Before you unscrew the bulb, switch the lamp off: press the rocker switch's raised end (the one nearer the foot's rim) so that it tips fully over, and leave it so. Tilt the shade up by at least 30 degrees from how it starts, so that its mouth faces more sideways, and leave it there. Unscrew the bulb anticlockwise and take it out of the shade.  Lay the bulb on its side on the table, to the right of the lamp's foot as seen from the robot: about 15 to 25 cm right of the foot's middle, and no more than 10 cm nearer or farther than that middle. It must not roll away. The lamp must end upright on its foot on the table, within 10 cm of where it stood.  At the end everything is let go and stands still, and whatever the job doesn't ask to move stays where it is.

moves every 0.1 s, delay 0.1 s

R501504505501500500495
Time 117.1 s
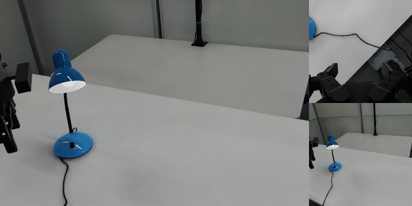C532 R411615402499600502527502404085

R501509510503500501495
R503521523506501502482
R503531532509501503487
R504542543512501503471
R504547548514501504483
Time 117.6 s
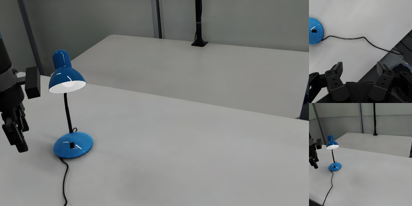C532 R413624413497599513526513404065

R503550552514501504468
R503550552514501505483
R501550551513501504471
R500549551513501505486
R498548551513501504476
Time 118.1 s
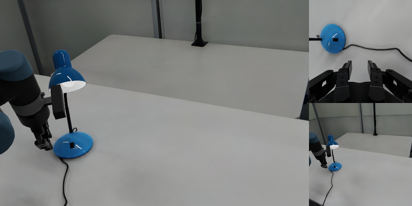C532 R415645438492593535523536410020

R497548552513501505489
R495545548512501504483
R494542545511500504493
R493533536509500503492
R492528530507500503500
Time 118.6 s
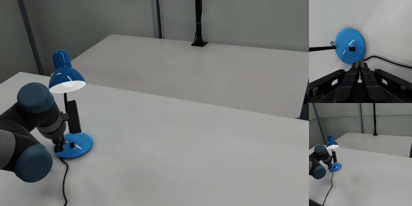C532 R414664460488584553520554418002

R493518519504501502500
R495513513
R497507505
R498504502
R498502499
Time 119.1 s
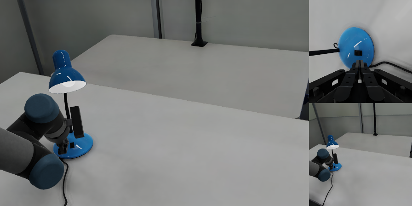C532 R413668465487582556519557420001

R498502499
R498502499
R498502499
R499502499
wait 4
R501502503
R502503506
R505507514
R506510518
R506513518
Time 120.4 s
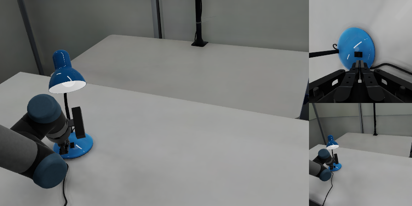C532 R414671469487582555518557420001

R504513514501499500499
R502510510
R501508507
R501504504
R501503503
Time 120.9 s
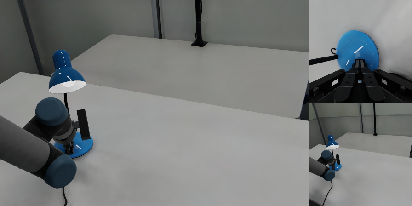C532 R414676473486582556519557420001

R501501503
R501502503
R501501503
R501501503
R500500500
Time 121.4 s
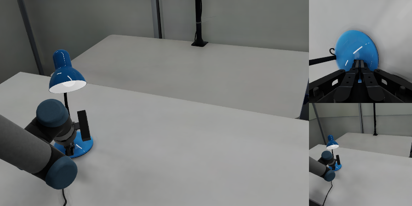C532 R414677473486582556519557420001

R500500500
R499494495
R501494498
R502494499
R502498501
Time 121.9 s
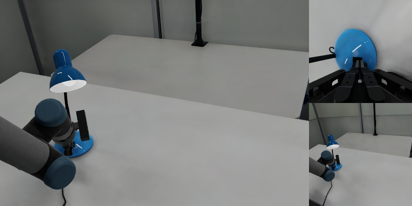C532 R414676472486582556519557420001

R501498500
R502492498
R503486495502500501499
R507471488506500502499
R510460481510499503499
R517449474517499504499
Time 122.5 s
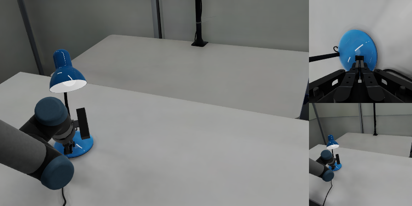C532 R416668468484578560518562424001

R520446470522498505499
R524444471526498506499
R523443475527498506499
R523440483526498507499
R522439488525498506499
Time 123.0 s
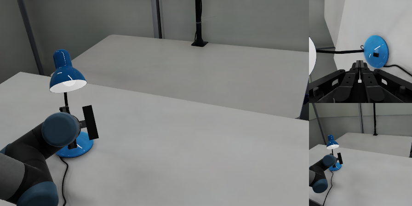C532 R425643457475548584512588454001

R519445494520498505499
R516453497516499504499
R510467499510499502499
R507477500507500501499
R503489500504500500499
